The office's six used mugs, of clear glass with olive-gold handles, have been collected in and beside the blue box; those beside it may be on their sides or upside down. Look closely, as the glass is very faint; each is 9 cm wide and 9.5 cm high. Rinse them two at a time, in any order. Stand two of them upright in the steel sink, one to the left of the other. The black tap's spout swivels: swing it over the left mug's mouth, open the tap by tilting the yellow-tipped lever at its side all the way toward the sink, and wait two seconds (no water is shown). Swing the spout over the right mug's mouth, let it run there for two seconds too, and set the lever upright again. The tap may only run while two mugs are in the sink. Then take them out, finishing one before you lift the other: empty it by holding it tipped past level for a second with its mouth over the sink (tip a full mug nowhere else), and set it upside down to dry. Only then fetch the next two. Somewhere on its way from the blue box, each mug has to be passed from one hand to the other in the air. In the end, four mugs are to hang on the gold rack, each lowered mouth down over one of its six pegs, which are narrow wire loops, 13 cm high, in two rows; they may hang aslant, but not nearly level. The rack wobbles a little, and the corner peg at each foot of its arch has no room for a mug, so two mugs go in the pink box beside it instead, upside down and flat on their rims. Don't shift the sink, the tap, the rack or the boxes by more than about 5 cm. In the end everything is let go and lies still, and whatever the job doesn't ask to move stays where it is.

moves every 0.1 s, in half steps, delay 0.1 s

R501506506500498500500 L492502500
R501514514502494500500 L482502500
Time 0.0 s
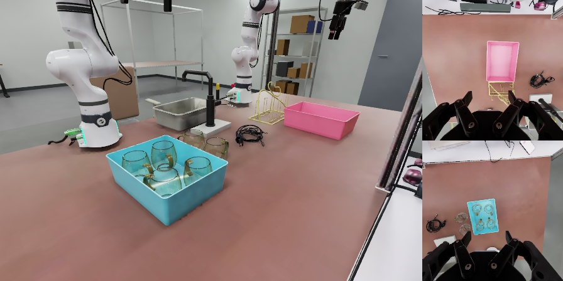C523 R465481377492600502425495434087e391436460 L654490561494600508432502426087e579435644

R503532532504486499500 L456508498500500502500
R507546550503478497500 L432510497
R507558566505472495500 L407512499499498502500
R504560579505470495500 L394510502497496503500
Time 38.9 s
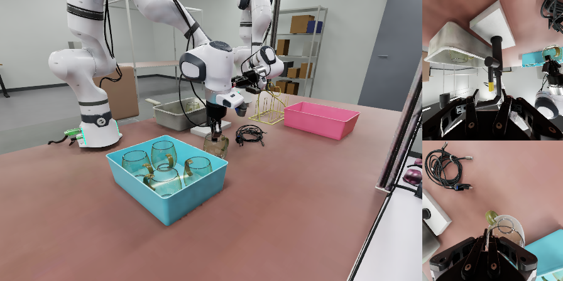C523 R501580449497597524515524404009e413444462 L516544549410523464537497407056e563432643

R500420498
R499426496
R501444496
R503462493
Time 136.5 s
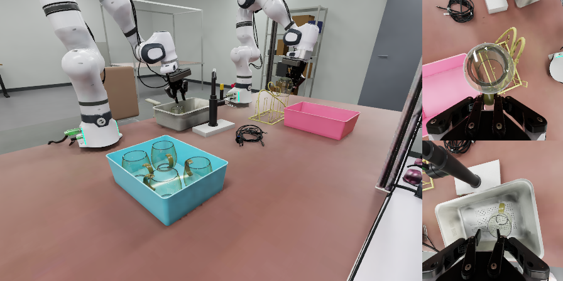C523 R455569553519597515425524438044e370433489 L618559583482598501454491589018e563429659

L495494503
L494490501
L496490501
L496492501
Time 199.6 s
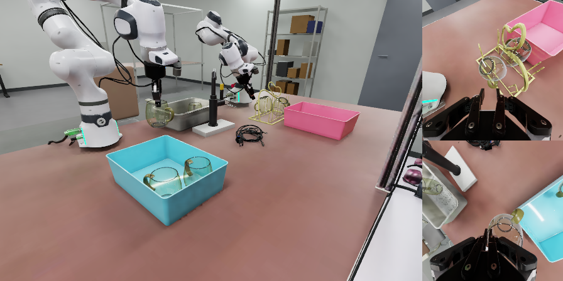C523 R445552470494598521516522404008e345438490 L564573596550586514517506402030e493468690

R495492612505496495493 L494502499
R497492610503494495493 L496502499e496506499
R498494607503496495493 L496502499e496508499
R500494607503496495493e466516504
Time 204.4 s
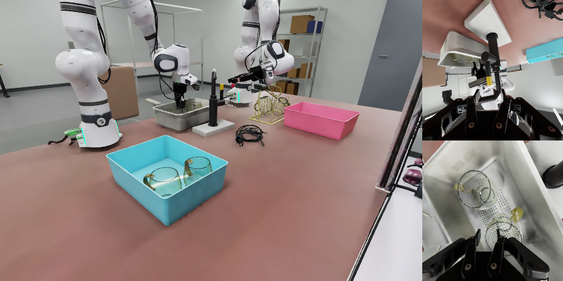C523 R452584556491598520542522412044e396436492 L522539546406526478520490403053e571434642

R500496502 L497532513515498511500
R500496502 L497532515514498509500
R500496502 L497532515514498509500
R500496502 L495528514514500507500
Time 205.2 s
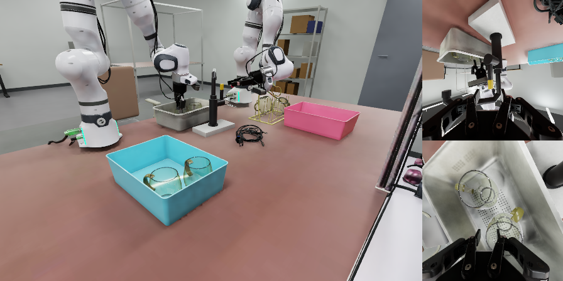C523 R452583556491598520542521412044e395436492 L522543547405520477523497403053e577436638

L500500502501502494500
hold
hold
L500496500
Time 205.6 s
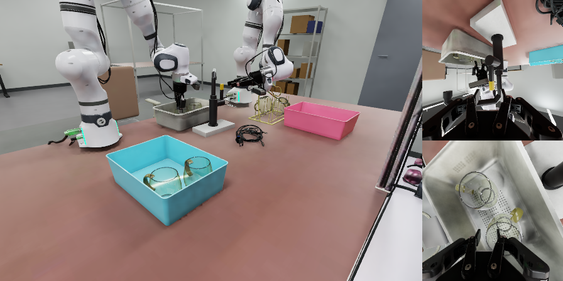C523 R452583556492598520542521412044e395436492 L521544547405521478522498402053e577436638

L502496500
L502496500
hold
hold
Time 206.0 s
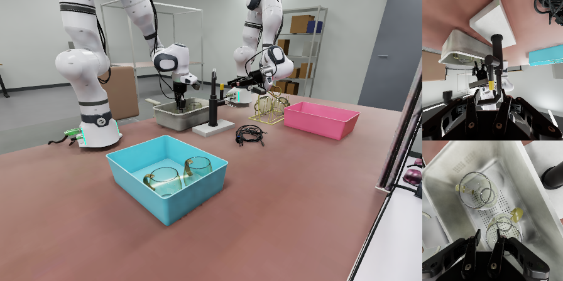C523 R452583556492598520542521412044e395436492 L522543547405523478522497402053e576436639

hold
hold
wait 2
R500492498
R501482498
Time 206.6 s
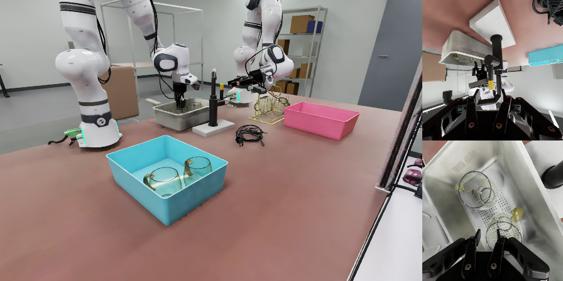C523 R452583556491598520541522412044e394436492 L522543547405523478522497402053e575436639

R504458493
R509438488
R518420488
R524410488
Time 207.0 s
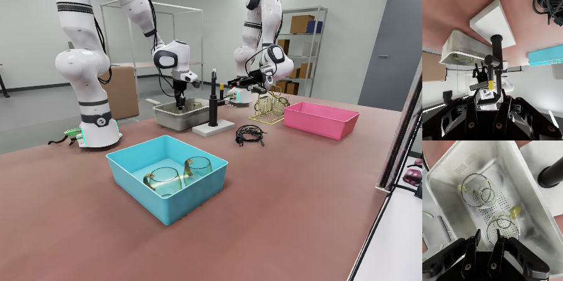C523 R452577555490597520540522411044e388434492 L522543547405523478522497402053e575436639

R537412502499492496500
R548418511499490494500
R556424518498480492500
R559428517496472491500
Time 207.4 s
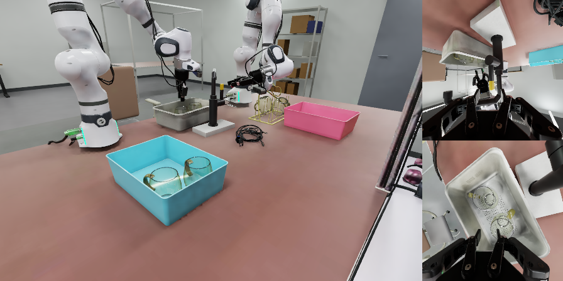C523 R456565556491598519542521412044e379433492 L522543547405523478522497402053e575436639

R560430513492464492500
R562428510491460490500
R561426508491456488500
R561424508491454488500
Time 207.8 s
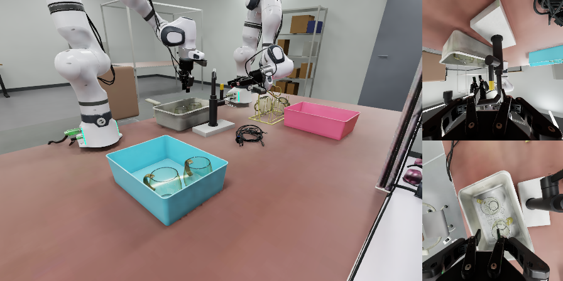C523 R463552560493599515559516421044e378433492 L522543547405523478522497402053e575436639

R559424507489452486520
R561424506489452486520
R563426508489452486520
R566426509489450486508
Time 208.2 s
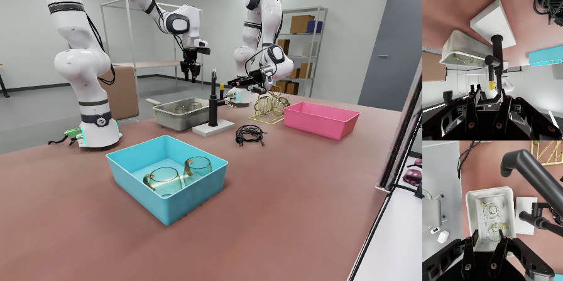C523 R469541562497599510575509434060e378433492 L522543547405523478522497402053e575436639

R572432510489450486500
R577436513491450486500
R584446517491448488500
R591454520491448488500
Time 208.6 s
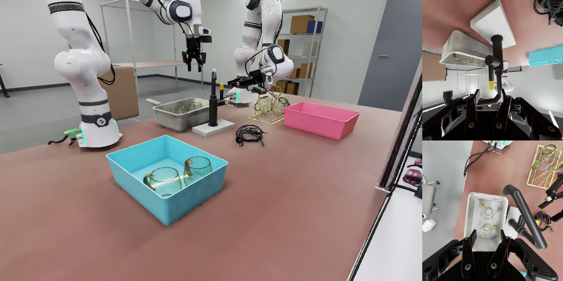C523 R475528563504600504589499454064e379433492 L522543547405523478522497402053e575436639

R598468522491450490500
R596480525492454492500
R585492523493462496500
R579504523495468497500
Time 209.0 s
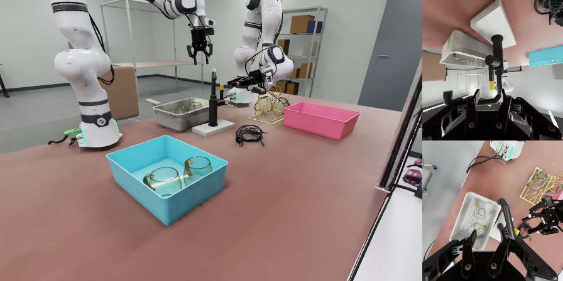C523 R486520564511599500597490479064e385434491 L522543547405523478522497402053e576436639

R572512520496474499500
R566516518498478499500
R559516517498482499500
R555516514498484499500
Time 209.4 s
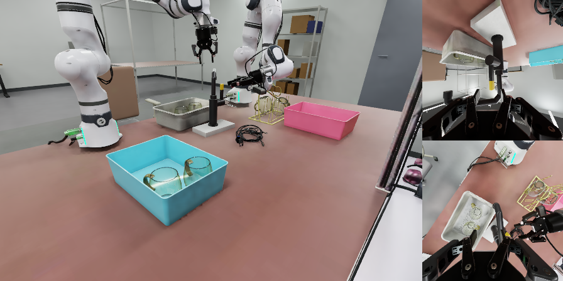C523 R492519566512599500599488489064e392435491 L522543547405523478522497402053e576436639

R548516513498486499500
R546516512498486499500
R548516511497488497500
R547518509497488497500
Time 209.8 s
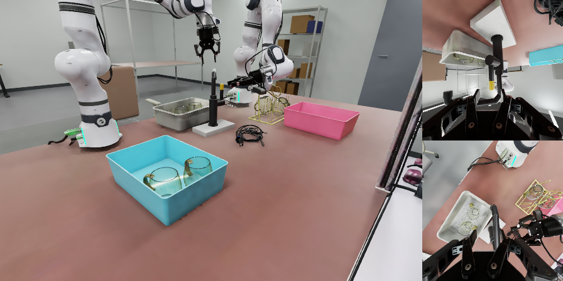C523 R495519567513599500599487493064e395436491 L522543547405523478521497402053e576436639

R543518510498490499500
R539520509498492500500
R535520508498494500500
R532520507
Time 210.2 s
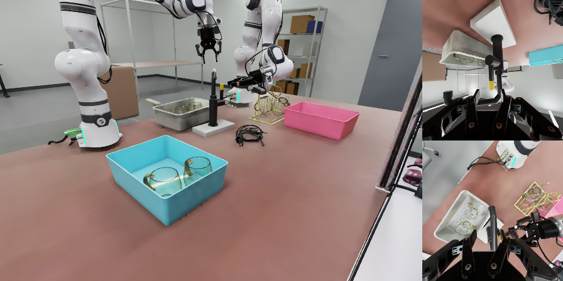C523 R497518567514599500599486496064e396436491 L522543547405523478521497402053e576436639

R530520505
R530520505
R526520506
R520518506
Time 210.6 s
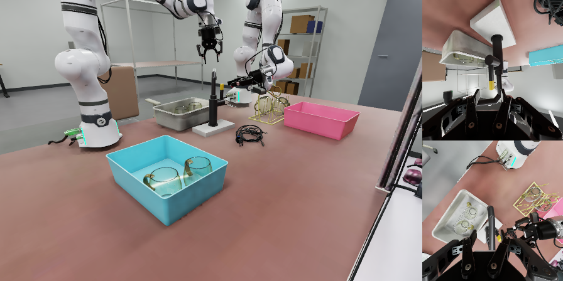C523 R499519567515599499599485498064e398437491 L522543547405523478521497402053e576436639

R513514503
R504506501
hold
R496494499
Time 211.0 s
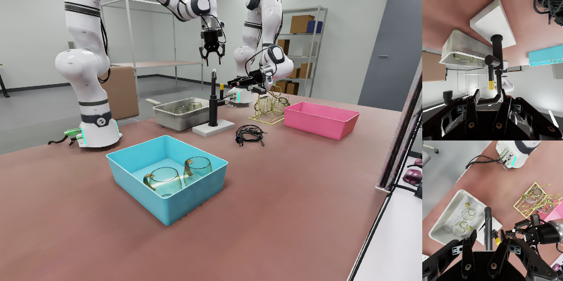C523 R501522568513599500599487498064e402438491 L522543547405523478521497402053e576436639

R495492497
R495494495
R496496493
R496496493
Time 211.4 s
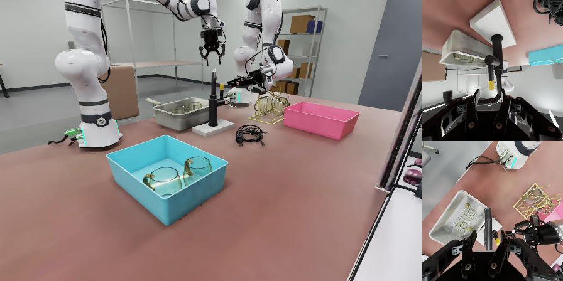C523 R501521569513599500599487499064e402438491 L522543547405523478521497402053e576436639

R496496493
R496496493
R496498493
R496500493
R497504495
R497506495
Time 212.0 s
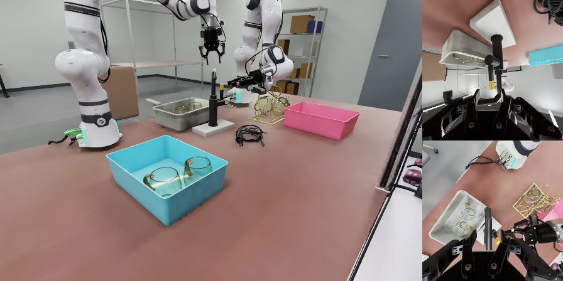C523 R501520568514599500599486499064e402438491 L522543547405523478522497402053e576436639

R497506497
hold
hold
hold
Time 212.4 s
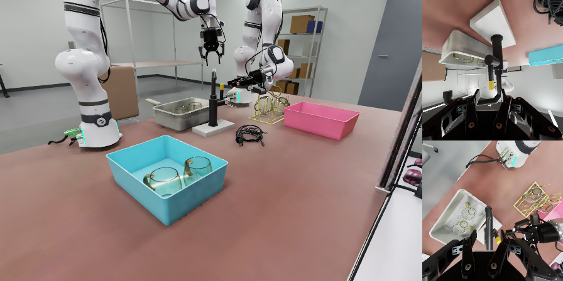C523 R500521568513599499599487499064e401438491 L522543547405523478522497402053e576436639

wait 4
R501500504
R501504504
R501510504
R502526501
R504538501
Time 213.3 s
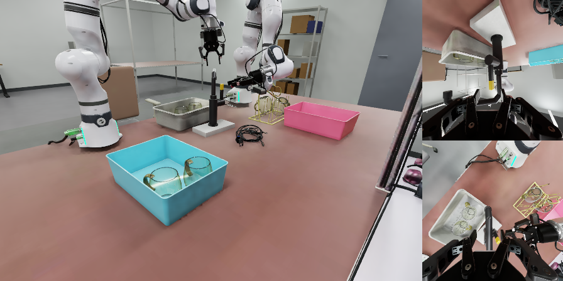C523 R501522568514599499599486498064e401438491 L522543547405523478522497402053e576436639

R506552501
R510560500
R515562501
R515564505
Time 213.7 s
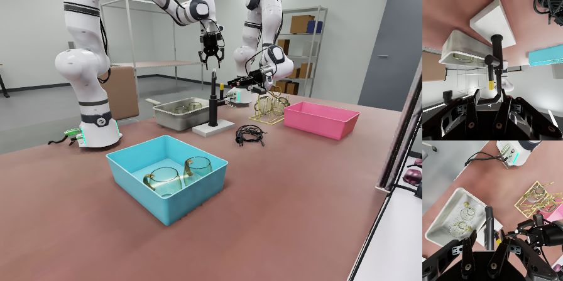C523 R500528567514599499599486498064e402438491 L522543547405523478522497402053e576436639

R516552509
R515542511
R513528511
R513518511
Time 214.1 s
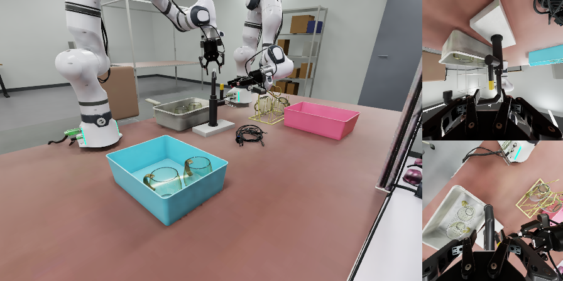C523 R501534566514599499599486498064e403439490 L522543547405523478522497402053e576436639

R511514512
R511512512
R511512512500498500464
R511512512500498500464
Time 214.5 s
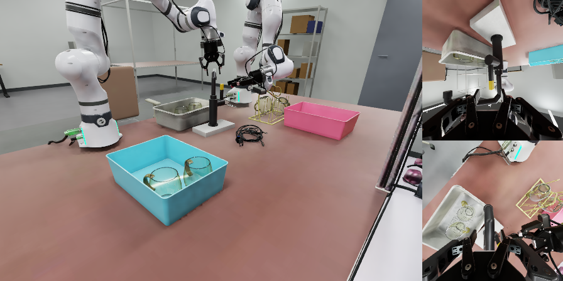C523 R501534566514599499599486498064e404439490 L522543547405523478522497402053e576436639

R509512512500500500464
R507508513500500502480
R505502511
R504498509
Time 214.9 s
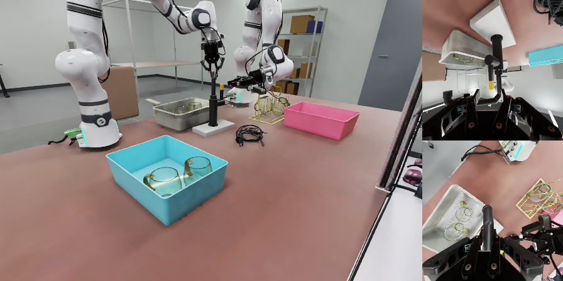C523 R502536566514599499599486499028e405439491 L522543547405523478522497402053e576436639

R505494503
R502494500
R499496496
R497498495
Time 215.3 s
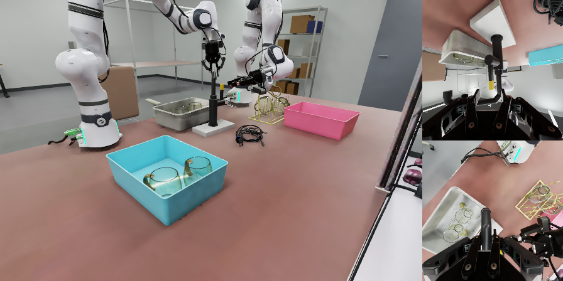C523 R503536568514599500599486499028e407440491 L522543547405523478522497402053e576436639

R495500497
R497500497
hold
hold
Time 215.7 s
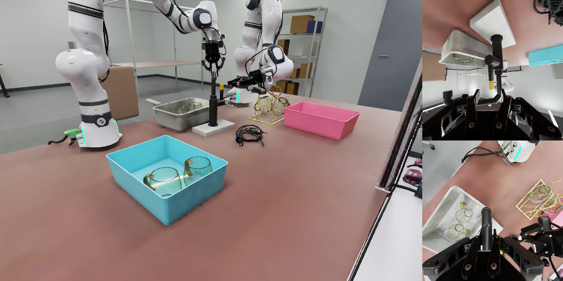C523 R503536567514599499599486499028e407440491 L522543547405523478522497402053e576436639

R494498499500494500500
R487498499500490500500
R470498497500474500500 L494502499
R454498494500460500500 L489502498
R436498488502450500500 L474506496
R424498481502446500500 L461510493
R418498474503446497500 L451516491
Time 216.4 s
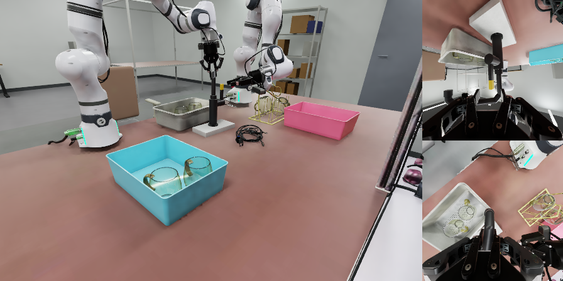C523 R498536568512599502597488520028e403439491 L519542547405521478522497402053e576436638

R421498469501452498500 L448522489
R433498466501462496500 L455522492
R443498466501468496500 L461522493
R453500466501472496500 L470520493
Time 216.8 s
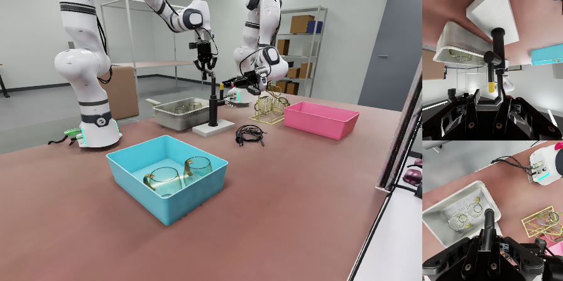C523 R490536567511599505590488541028e394436491 L513543546405521478522498402053e576437637

R459500466501476496500 L475518491
R466500467501480498500 L477516491
R468500468501482498500 L477516491
R470500468501482498500 L477514491
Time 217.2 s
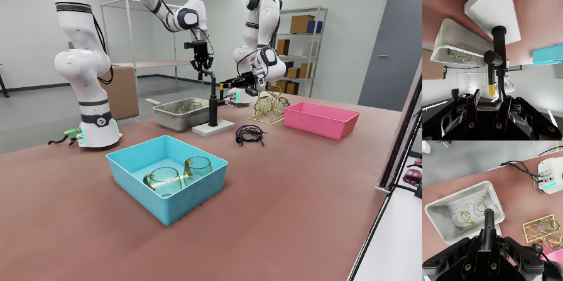C523 R486536566511599506586488550028e389434491 L510544545405521478522498402053e576437636

R470500468501482498500 L475514491
R474500469501486496500 L480514492
R479500472501492496500 L486514493
R484500475503496495500 L490512494
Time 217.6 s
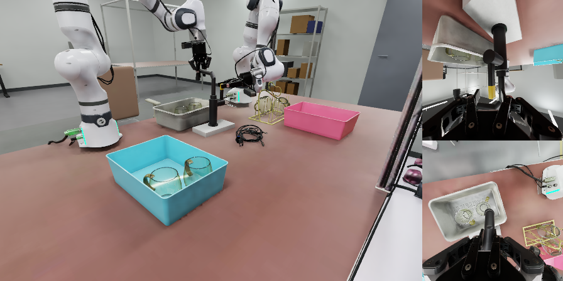C523 R484536565510599507581488557028e387434491 L508545545405521478522498402053e576438635

R486502476 L495512495
R489502478 L495512495
R489502478 L495512495
R489502478 L493510496
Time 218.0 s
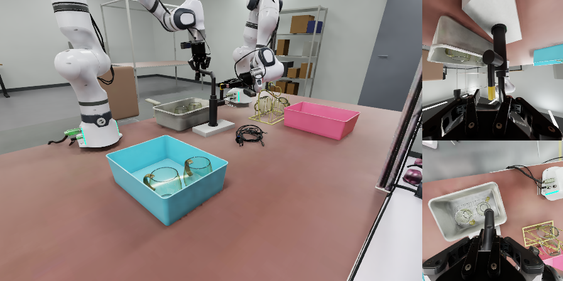C523 R483536564511599509581486558028e384434491 L508546545405522478522498402053e576438635

R491500479 L495506497
R494500485 L498504499
R498500492
L504500499
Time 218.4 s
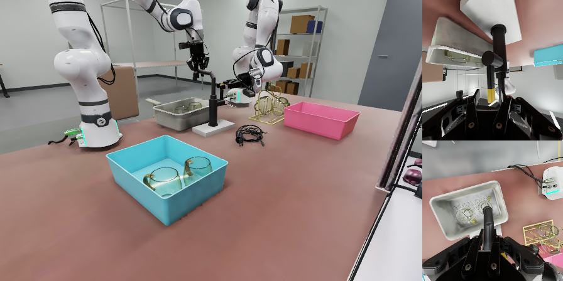C523 R482536561512599508580485558028e380433491 L506546544405523478521497402053e576438634

R503500503 L504500499
R503500505
R504500507
R502500510
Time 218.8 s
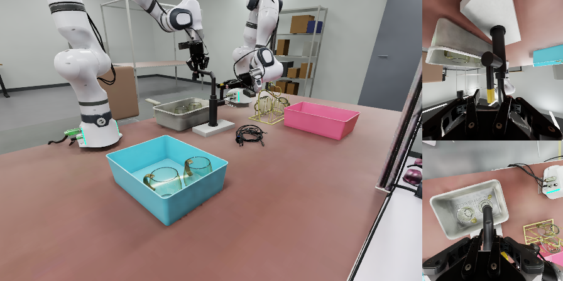C523 R482536560512599508581485557028e380433491 L507546544405523478522497402053e576438634

R500500510
R500500510
R500500510
R502500510
R502500508
R504500507
R504500507
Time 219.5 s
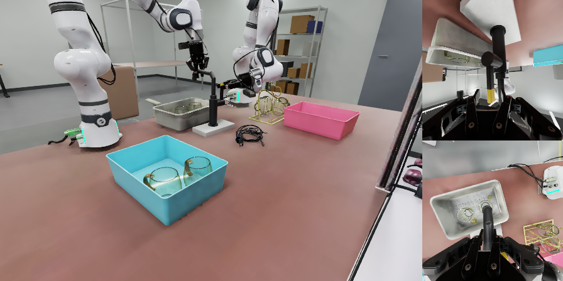C523 R482536561512599508580485558028e380433491 L507546544405523478522497402053e576438634

R503500505
R503500505
R503502503
hold
hold
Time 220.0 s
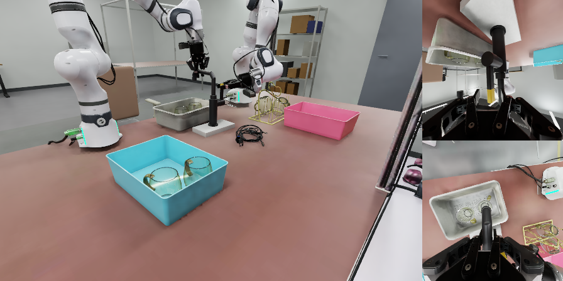C523 R482536562512599508580485558028e380433491 L507546544405523478522497402053e576438634

hold
hold
hold
hold
L500500500500502500482
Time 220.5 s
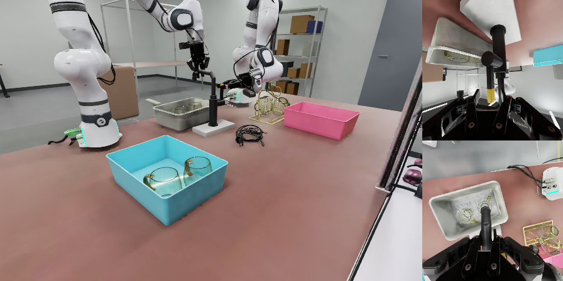C523 R483536562512599509580485558028e381433491 L507546544405523478522497402053e576438634

L500500500500502500482
L500500502500502500483
hold
hold
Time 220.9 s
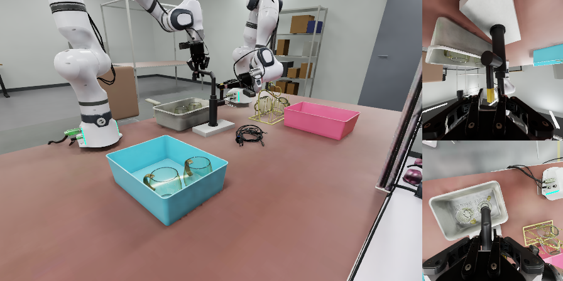C523 R483536562512599509580485558028e381433491 L507546544405523478522497402036e576438634

hold
hold
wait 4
L497502505497500497500
L494502508492500494500
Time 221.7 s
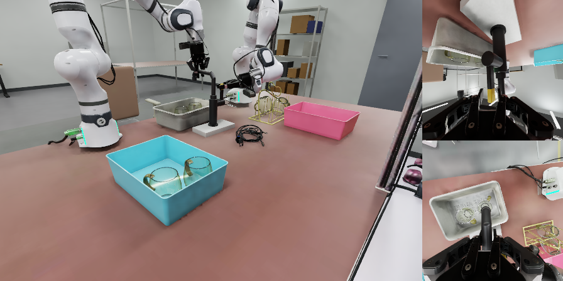C523 R482536562511599509580486558028e381433491 L507546544405523479521497402036e576438634

L482504521484500485500
L472508531476500477500
L465516543468496466500
L464526549464494459500
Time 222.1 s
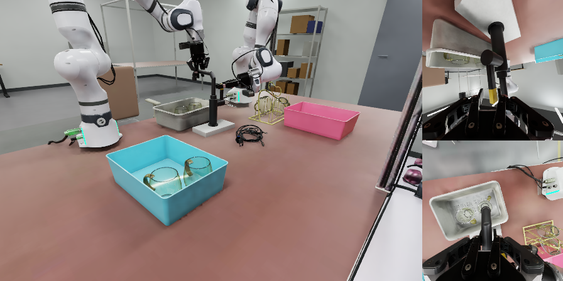C523 R482536562511599509580486558028e381433491 L504546545405523479519488403036e574437635

L466538557462494453500
L471546560463494449500
L480554556464492451500
L489554550467492454500
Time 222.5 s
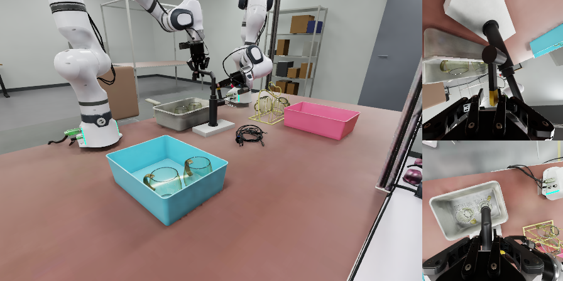C523 R482536562511599509580486558028e381433491 L497549551410532472516466407036e562433641

L499550541472494461500
L508546533480494468500
L512542526484494475500
L514540524489492478500
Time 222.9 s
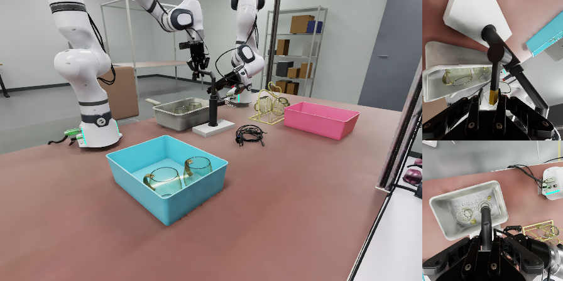C523 R483536562512599509580486558028e381433491 L493554555415541467511452413036e553432647

L516540523491492479500
L515538521492492481500
L517534521494492483500
L517534519496494484500
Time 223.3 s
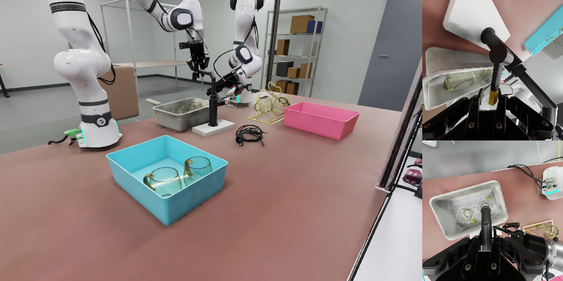C523 R482536562512599508580486558028e381433491 L492557556417543464509446416036e552432647

L515536521497494486500
L515534519499492488500
L514530517500492490500
L514528517502492491500
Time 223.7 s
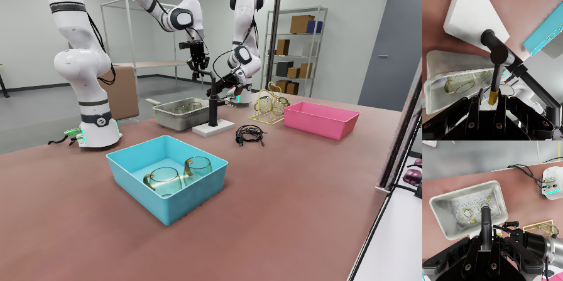C523 R482536562512599508580486558028e381433491 L492558556418544463507444417036e551432647

L516526517502494491500
L516526517502494491500
L516526515502494491500
L513520513501494494500
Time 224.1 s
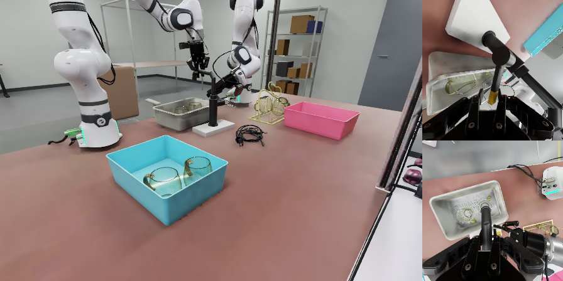C523 R482536562512599508580486558028e381433491 L493560557420546462507444417036e551432647

L511514510501496496500
L511514512
L511514512
L511514512
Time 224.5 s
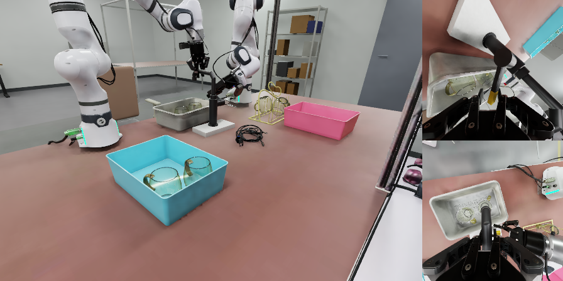C523 R482536561512599508580486558028e380433491 L493560557420545461508444418036e551432647

L511514512
L511514512
L511514512
L511514512
L511514512
L511514512
L511514512
L511514512
L511514512
L511514512
L511514512
L511514512
L511514512
L511514512
L511514512
L511514512
L511514512
L511514512
L511514512
L511514512
R495500497500494500500 L511514512
R490500492500490500500 L511514512
R477500481500474500500 L511514512
R466500469500460500500 L511514512
R456498461502450501500 L511514512
R447500451502446501500 L511514512
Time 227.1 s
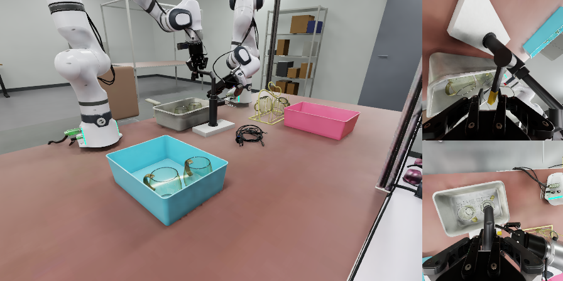C523 R480536560511599509573486567028e378433491 L493560557420545461508444418036e551432647

R448500444500446502500 L511514512
R450500446500452502500 L511514512
R459500454500460502500 L511514512
R466500461503466503500 L511514512
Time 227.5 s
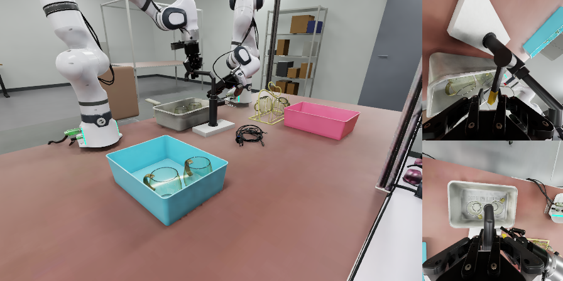C523 R475536553509599510554486583028e370433490 L493560557420545461508444418036e551432647

R472500468503470503500 L511514512
R475500473503474503500 L511514512
R478500476503476503500 L511514512
R480500478505478503500 L511514512
